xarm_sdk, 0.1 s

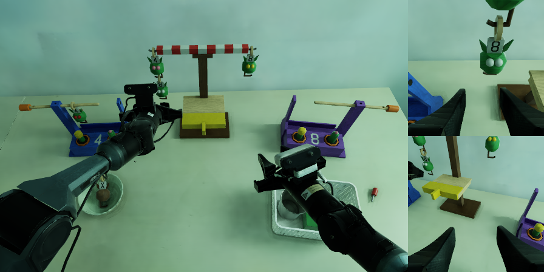R 331 -166 218, 87 33 -38, 35 -93 0, 53. L 518 136 180, 84 2 -54, 3 -100 1, 45. Camera 16 -12 766, 56 1 -83, 0 -100 -2
right.set_servo_cartesian([330.7, -166.1, 218.4, 179.3, -67.8, 21.4])
right.set_gripper_position(454)
left.set_servo_cartesian([517.8, 136.3, 179.9, 178.9, -57.3, 2.5])
left.set_gripper_position(382)

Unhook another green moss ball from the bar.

right.set_gripper_position(463)
left.set_servo_cartesian([520.6, 126.7, 180.7, 179.9, -58.1, 2.5])
left.set_gripper_position(376)
